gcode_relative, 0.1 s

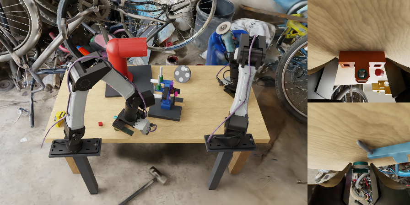R 270 -469 416, -30 -19 -94, 54 -84 0, 33. L 159 143 417, 10 15 -98, -86 51 -1, 86. Camera -578 26 1402, 66 -3 -75, -4 -100 0

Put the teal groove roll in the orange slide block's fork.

T1 G91 G1 X-1.5 Y0.9 Z9.8 A0.1 B0.5 C0.0 S0.0
T2 G91 G1 X-1.4 Y-3.9 Z6.1 A-0.2 B-0.3 C0.1 S85.3
